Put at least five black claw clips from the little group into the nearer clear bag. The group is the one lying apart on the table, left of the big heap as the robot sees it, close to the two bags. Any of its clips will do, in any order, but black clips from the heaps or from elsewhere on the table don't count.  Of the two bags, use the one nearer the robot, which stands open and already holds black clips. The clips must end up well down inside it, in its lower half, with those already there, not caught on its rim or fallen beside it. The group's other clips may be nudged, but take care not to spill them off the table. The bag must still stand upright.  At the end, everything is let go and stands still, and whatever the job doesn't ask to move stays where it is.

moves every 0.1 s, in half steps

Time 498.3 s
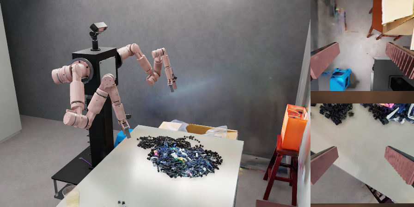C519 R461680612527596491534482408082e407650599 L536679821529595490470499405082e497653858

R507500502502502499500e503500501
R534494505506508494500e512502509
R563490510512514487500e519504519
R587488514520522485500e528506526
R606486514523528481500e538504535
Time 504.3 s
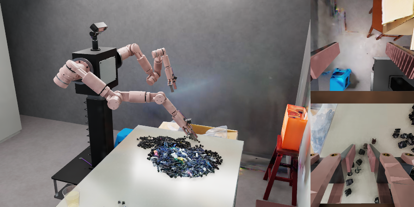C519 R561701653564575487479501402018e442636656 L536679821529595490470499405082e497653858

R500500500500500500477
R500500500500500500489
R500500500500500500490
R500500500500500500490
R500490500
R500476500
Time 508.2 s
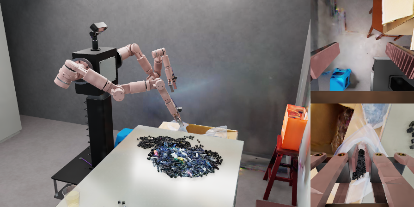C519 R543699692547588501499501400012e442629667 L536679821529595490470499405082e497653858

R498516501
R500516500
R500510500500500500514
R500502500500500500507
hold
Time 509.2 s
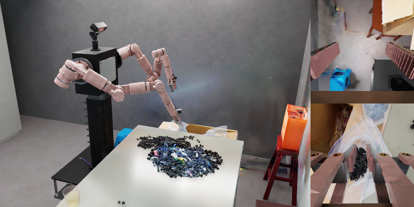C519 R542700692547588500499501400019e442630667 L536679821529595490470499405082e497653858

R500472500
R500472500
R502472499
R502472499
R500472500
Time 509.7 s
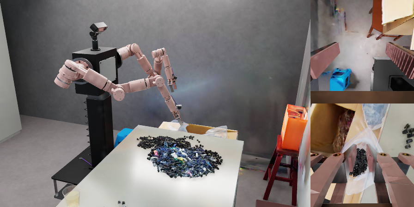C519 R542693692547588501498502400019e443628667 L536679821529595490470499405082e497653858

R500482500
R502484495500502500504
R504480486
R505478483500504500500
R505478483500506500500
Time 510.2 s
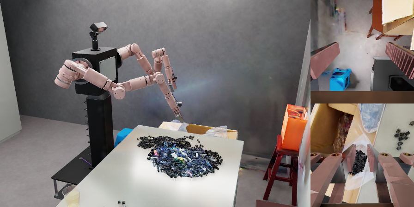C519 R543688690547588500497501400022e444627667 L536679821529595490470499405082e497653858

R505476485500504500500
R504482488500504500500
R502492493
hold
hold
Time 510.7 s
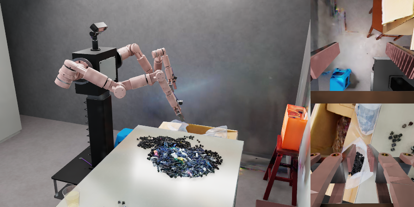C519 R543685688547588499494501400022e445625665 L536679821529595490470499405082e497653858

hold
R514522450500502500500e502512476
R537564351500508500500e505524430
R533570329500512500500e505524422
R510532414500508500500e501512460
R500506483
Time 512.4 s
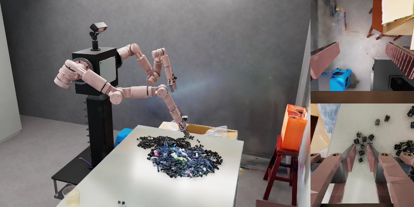C519 R550701661548588496488501401017e445629654 L536679821529595490470499405082e497653858

R500502500500500500479
R500500500500500500491
R500500500500500500490
R500500500500500500490
R500488500
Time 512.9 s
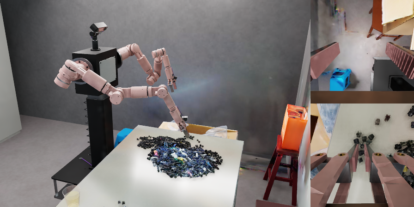C519 R550701661547588496488501401011e445629654 L536679821529595490470499405082e497653858

R500476500
R502480499
R498482507501496502490
R495478515499492504490
R496476514499492503490
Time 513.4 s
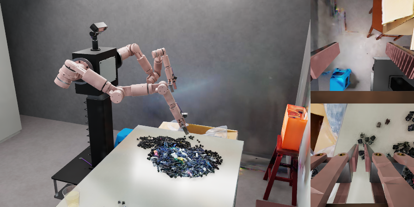C519 R548696663546589497492501400011e446627654 L536679821529595490470499405082e497653858

R496476514501494502490
R498484511
R498482511501494502490
R494480513499492504490
R495478515499494503490
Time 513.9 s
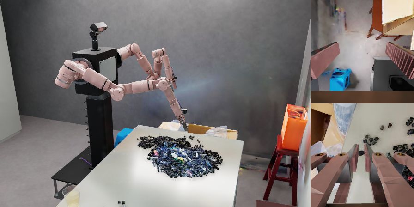C519 R547690666543590500497501400011e447624655 L536679821529595490470499405082e497653858

R495476515501492502490
R498482511501494502490
R501492504
hold
hold
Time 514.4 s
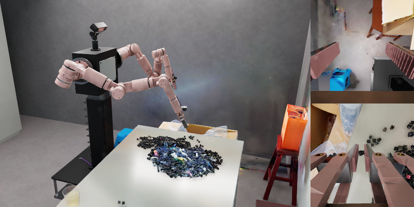C519 R547688669542591502500502400011e447622656 L536679821529595490470499405082e497653858

hold
R481504553499492504490e497500522
R443506651500480511490e490498561
R433504665500478511490e485498567
R468500579499488504491e492502530
R495500515
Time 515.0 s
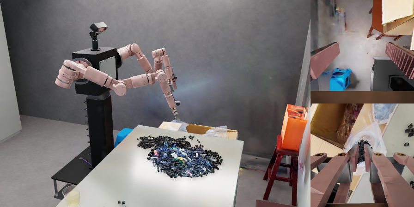C519 R536689695536593506513501401011e446621666 L536679821529595490470499405082e497653858

hold
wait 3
R500512500
R502524499
R500526500
R499526498
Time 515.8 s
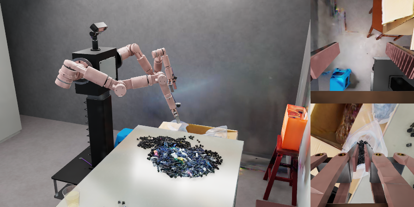C519 R537692694536593506513501401011e446622666 L536679821529595490470499405082e497653858

R499528498
R500522500
R500522500
R500526500e495514498
R498522501
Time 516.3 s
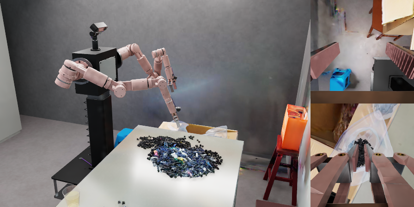C519 R537699694536593506512501401011e445624666 L536679821529595490470499405082e497653858

R498516501
R500516500
R498510501500500500514
R498502501500500500507e497510497
hold
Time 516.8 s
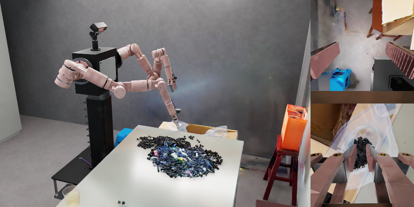C519 R537701694536593506512502401019e445625667 L536679821529595490470499405082e497653858

hold
hold
hold
R500488500
R500476500
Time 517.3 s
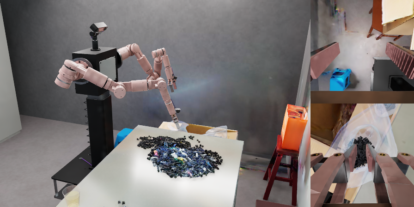C519 R536700694536593506512502401018e445624667 L536679821529595490470499405082e497653858

R502472499
R502472499
R503472501
R501472502
R500472500
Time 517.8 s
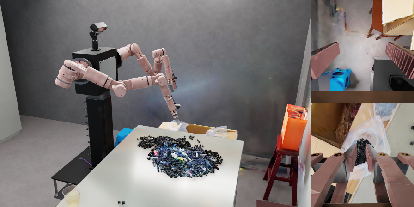C519 R536693694536593506513502401018e445623666 L536679821529595490470499405082e497653858

R504474492501498497500
R505476485
R505478483501498497500
R504482488
R506482487499498496500
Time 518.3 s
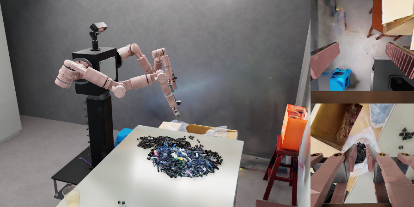C519 R538686691538592508515502401018e446624664 L536679821529595490470499405082e497653858

R505478485499496496500
R505478485
R504482486501498497500
R500494494
R502496499
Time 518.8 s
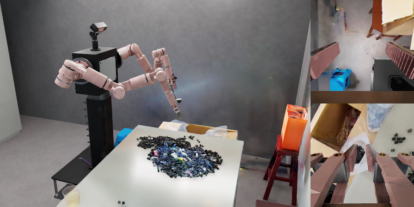C519 R539682689540591509517502401018e446625660 L536679821529595490470499405082e497653858

hold
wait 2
R511516471500498500500e503500480
R535552405501494497500e505510437
R543574351501494496500e501518406
R528558369499500496500e498512422
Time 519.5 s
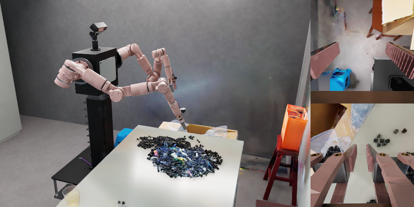C519 R545693668542590511521502402018e446627649 L536679821529595490470499405082e497653858

R510522439e499504466
R500504489
hold
hold
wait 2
R500512500
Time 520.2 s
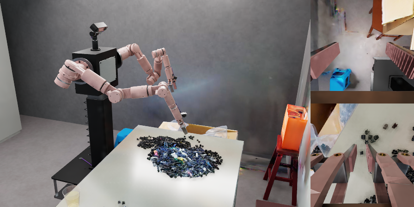C519 R546695663542590510520501402018e446628645 L536679821529595490470499405082e497653858

R500524500
R500522500
R500518500
R500518500
R498516501
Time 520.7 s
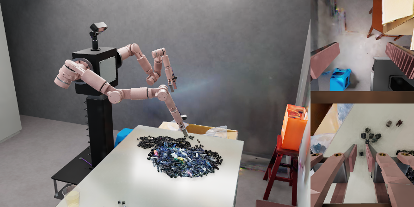C519 R546700663543590510520501402018e446629646 L536679821529595490470499405082e497653858

R500510500
R500504500500498500483
R500500500500500500483
R500500500500500500494
R500500500500500500495
R500500500500500500495
R500488500
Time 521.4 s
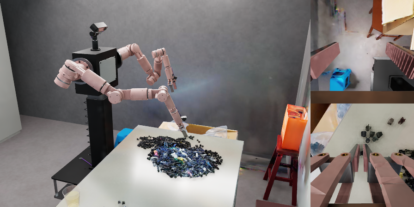C519 R546701663542590510521501402007e446629646 L536679821529595490470499405082e497653858

R500476500
R500480500
R500482506500502500495
R496480512501504502495
R497478516501504502495
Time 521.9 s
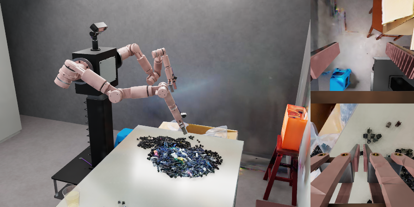C519 R545696664541591510519502402007e446628646 L536679821529595490470499405082e497653858

R497478516501504502495
R495476517501504502495
R496476514498504501495
R497478516498504501495
R497478516501504502495
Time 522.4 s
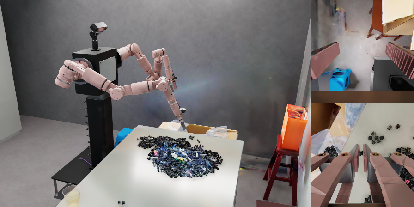C519 R544690669540591507515502401007e447625649 L536679821529595490470499405082e497653858

R497486510
R499496503
hold
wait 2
R492502532499502503495e500498523
R473504598499508504495e495494570
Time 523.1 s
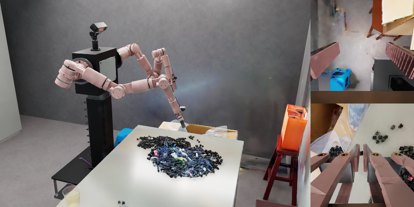C519 R542689675539592506511502401007e447623653 L536679821529595490470499405082e497653858

R458500646499510504495e488496598
R464496621501506502495e486492581
R483496555e493498534
R495500510
hold
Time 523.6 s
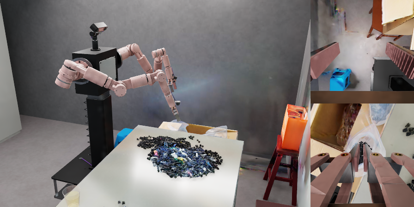C519 R537688694538592505508502400007e445623667 L536679821529595490470499405082e497653858

hold
hold
hold
R500512500
R500524500
R498528501
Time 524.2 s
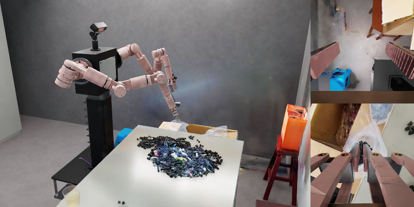C519 R537691694538592505508502400007e445624666 L536679821529595490470499405082e497653858

R496528501
R496528499
R497520499
R500520500
R500526500
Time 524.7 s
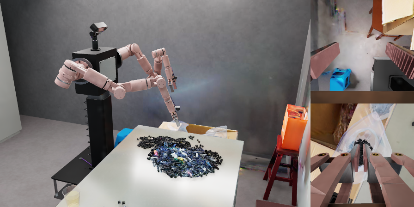C519 R537697693538592504507502400007e444626666 L536679821529595490470499405082e497653858

R498520501
R498516501
R500516500
R500510500498500501514
R500502500498500501507
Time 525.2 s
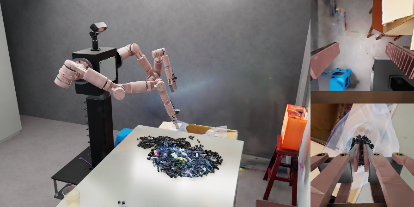C519 R536703693537593504507501400012e443627667 L536679821529595490470499405082e497653858

hold
hold
hold
hold
R498488501
R500476500
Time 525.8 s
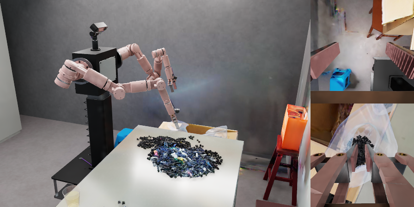C519 R536701693537593504507501400014e444627667 L536679821529595490470499405082e497653858

R502474499
R500472500
R500472500
R502472499
R502478499
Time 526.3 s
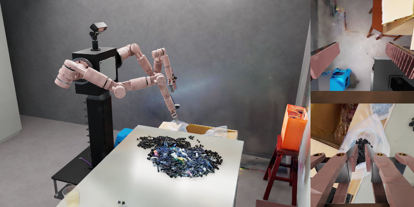C519 R536693694537593504508501400014e444626667 L536679821529595490470499405082e497653858

R504480494501504496506
R509478488499506492506
R510476486499506490500
R508478487499508490500
R508478487499508490500
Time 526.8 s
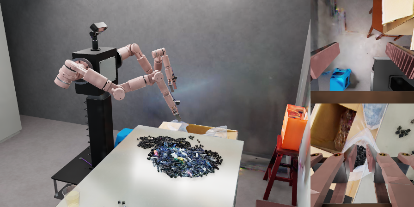C519 R538686691545589501501500400019e443629665 L536679821529595490470499405082e497653858

R505484490499506492500
R502494495
hold
hold
hold
R509504490499504498500e501502496
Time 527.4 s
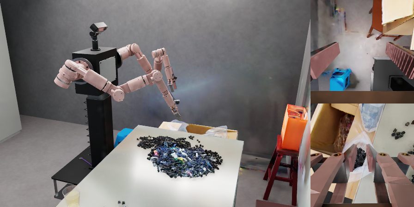C519 R539685690548588499499500400019e442631664 L536679821529595490470499405082e497653858

R534512463499510492500e500506487
R560522428498518482500e498516477
R573530400498524475500e495522468
R572532386497522473500e496522465
R567528383495520474500e494520466
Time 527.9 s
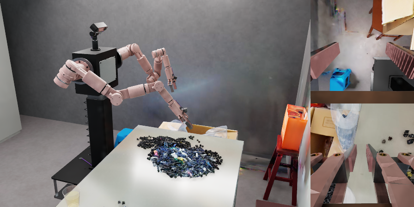C519 R557690666564575487481500402019e442635657 L536679821529595490470499405082e497653858

R552524395497518478500e496514470
R537518417498512482500e495514474
R520512448496506489500e497510484
R504506482e500502494
hold
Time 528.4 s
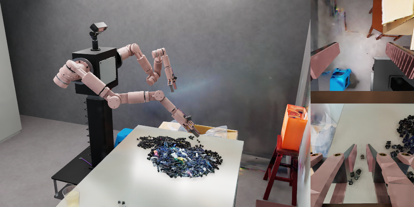C519 R564694651571567480473501404019e441638652 L536679821529595490470499405082e497653858

hold
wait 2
R500512500
R500524500
R500522500
R500518500
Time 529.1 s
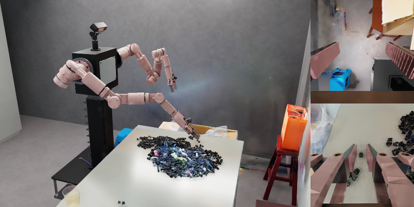C519 R565698650571567480473500404019e441638653 L536679821529595490470499405082e497653858

R500518500
R498514501
R498510501
R500506500503500501482
R500502500503500501482
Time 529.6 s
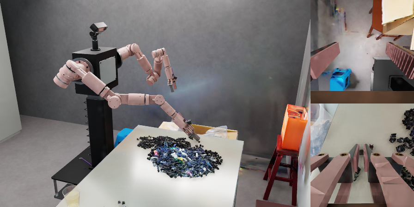C519 R565700651571567481472502404008e441638653 L536679821529595490470499405082e497653858

R500498500500500500493
R500500500500500500494
R500502500500500500494
R500500500500500500494
R500488500
R500476500
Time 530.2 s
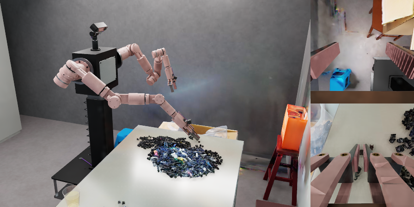C519 R564699651571568481472502404008e441637653 L536679821529595490470499405082e497653858

R501480502
R498482505499498503494
R493480511500494506494
R495478515501494508494
R496476512501494508494
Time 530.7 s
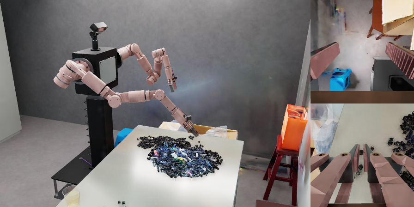C519 R563694653568571483476500403008e442636652 L536679821529595490470499405082e497653858

R496474514503494508494
R496480512502496506494
R496480512500496506494
R494478513500494506494
R496476514502494506494
